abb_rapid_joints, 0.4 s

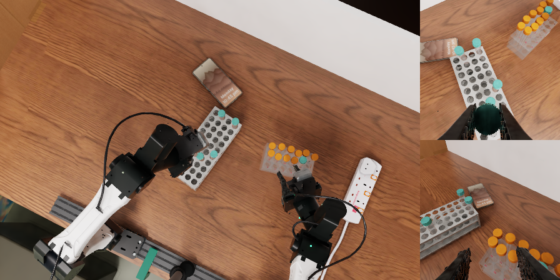R joints 0 77 50 -4 -44 -22, 373 -135 237, 62 69 -38, 74 -68 -2, 38. L joints -17 73 74 -50 14 12, 317 115 284, 55 -39 -74, -55 -84 3, 20. Camera 159 -11 1470, 16 8 -98, 44 -90 0
T_ROB_R: MoveAbsJ [-0.5,77.0,49.6,-4.5,-44.0,-22.5], vmax, fine, tool0;
T_ROB_R: g_MoveTo 37.9;
T_ROB_L: MoveAbsJ [-17.0,72.7,74.1,-50.5,14.0,11.8], vmax, fine, tool0;
T_ROB_L: g_MoveTo 20.2;

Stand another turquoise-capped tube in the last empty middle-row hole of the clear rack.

T_ROB_R: MoveAbsJ [3.7,70.7,44.8,-9.1,-49.5,-27.1], vmax, fine, tool0;
T_ROB_R: g_MoveTo 38.2;
T_ROB_L: MoveAbsJ [-24.4,91.9,94.4,-57.0,30.7,36.1], vmax, fine, tool0;
T_ROB_L: g_MoveTo 15.3;
